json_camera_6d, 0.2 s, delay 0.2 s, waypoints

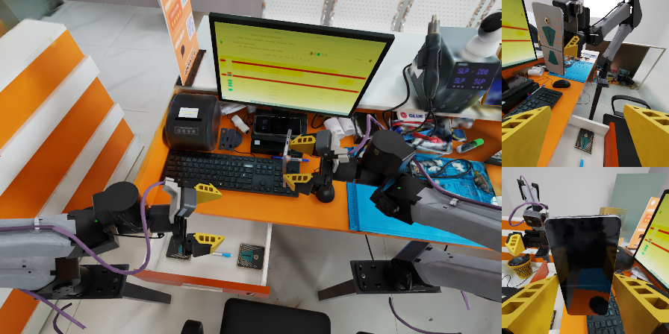R 88 -13 548, -97 -15 18, 21 -89 41, 70. L -70 104 526, 98 0 19, 12 78 -61, 92. Camera 707, 1 -52 -86
{"right": {"position": [0.088, -0.013, 0.548], "rotation": [-0.095, -0.431, -0.897, 0.210, -0.890, 0.406], "gripper": 0.070}, "left": {"position": [-0.070, 0.104, 0.526], "rotation": [0.146, -0.622, -0.769, 0.121, 0.783, -0.611], "gripper": 0.092}}

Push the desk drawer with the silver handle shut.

{"right": {"position": [0.208, 0.015, 0.614], "rotation": [-0.587, -0.218, -0.780, 0.397, -0.917, -0.043], "gripper": 0.057}, "left": {"position": [-0.111, 0.241, 0.559], "rotation": [0.533, -0.511, -0.674, 0.229, 0.855, -0.466], "gripper": 0.093}}
